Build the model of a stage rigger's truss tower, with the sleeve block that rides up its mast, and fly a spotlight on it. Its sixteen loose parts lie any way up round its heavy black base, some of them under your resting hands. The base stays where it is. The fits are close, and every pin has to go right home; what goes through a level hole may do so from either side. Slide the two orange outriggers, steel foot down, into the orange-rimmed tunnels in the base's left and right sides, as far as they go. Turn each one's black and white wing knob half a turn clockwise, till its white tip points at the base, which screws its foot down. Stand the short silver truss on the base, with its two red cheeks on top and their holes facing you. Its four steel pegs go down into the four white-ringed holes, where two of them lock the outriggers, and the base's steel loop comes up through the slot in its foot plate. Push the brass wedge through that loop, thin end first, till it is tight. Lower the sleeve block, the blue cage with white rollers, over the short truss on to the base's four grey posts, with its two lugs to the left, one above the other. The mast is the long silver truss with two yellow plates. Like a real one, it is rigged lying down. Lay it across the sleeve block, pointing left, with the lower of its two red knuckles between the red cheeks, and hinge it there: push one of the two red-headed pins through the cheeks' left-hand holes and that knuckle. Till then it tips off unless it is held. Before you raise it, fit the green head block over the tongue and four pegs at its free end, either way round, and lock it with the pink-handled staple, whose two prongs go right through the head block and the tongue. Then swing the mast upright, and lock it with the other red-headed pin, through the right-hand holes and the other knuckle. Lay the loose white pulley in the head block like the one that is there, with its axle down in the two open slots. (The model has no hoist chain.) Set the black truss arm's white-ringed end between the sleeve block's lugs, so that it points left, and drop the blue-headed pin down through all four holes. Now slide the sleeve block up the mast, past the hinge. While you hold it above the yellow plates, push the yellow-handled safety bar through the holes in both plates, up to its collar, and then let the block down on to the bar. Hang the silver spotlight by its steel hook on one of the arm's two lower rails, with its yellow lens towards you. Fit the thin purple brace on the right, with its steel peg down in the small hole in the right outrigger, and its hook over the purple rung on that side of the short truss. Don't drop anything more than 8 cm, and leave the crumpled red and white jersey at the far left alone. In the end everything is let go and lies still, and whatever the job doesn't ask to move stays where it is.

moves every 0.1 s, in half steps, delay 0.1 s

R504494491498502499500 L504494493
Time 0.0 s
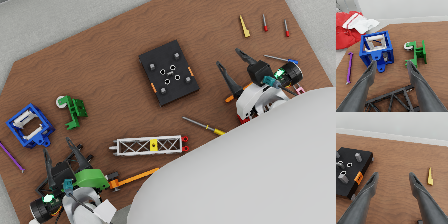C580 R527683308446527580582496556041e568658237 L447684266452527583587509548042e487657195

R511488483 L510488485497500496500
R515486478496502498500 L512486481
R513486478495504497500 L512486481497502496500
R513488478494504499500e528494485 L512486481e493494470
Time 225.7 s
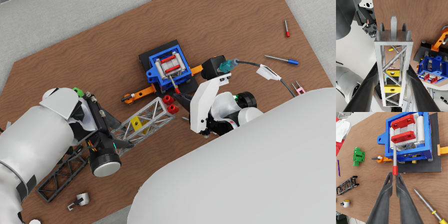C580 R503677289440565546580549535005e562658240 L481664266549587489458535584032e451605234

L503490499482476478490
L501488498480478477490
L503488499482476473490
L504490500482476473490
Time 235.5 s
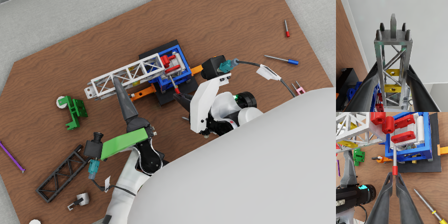C580 R503677289440565546580549535005e562658240 L475669291459498591506400501032e476654215

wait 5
L500502500
hold
L500502500
L500504500
L500504500
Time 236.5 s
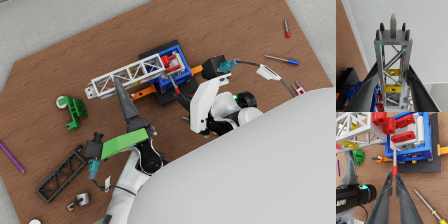C580 R503677289440565546580549535005e562658240 L475670291459498591506400501032e476654215

L500504500
L500504500
L500504500
L500504500
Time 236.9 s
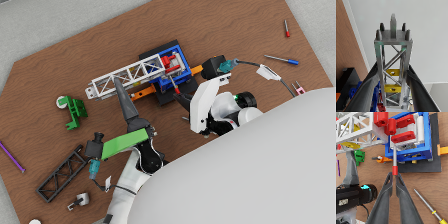C580 R503677289440565546580549535005e562658240 L475670291460498591506400500032e477654216

L500506500
L500506500
L499504497
hold
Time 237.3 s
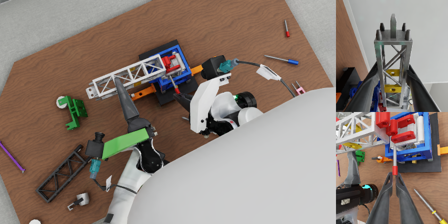C580 R503677289440565546580549535005e562658240 L476671292460498591506400500032e477654216

hold
hold
hold
L498504499
L501504498497498501490
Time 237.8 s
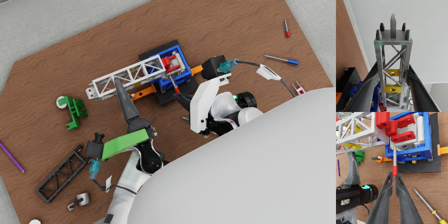C580 R503677289440565546580549535005e562658240 L475671291459498591506400501032e477654216

L501504498
L502504501
L502506501
L502506501
